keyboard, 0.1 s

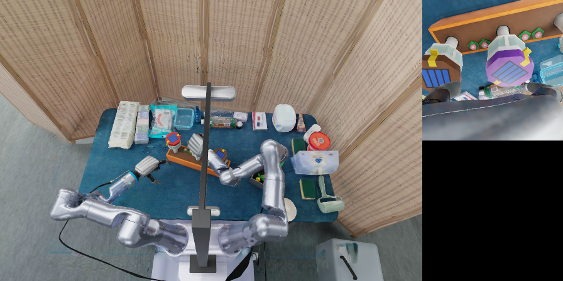R -19 1083 625, 20 90 37, -86 -2 52, 90, tips -17 77 138, -21 155 133, -28 82 85, -45 82 78, -63 85 72. L -205 1159 511, 69 71 -11, 45 -31 84, 88, tips 0 72 140, 10 152 148, 16 84 79, 34 89 74, 51 88 66. Camera 1331, 2 85 52, 100 -3 0

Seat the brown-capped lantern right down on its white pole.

R> d11 r2 s1 k2 e2 j1 z7 L> z6
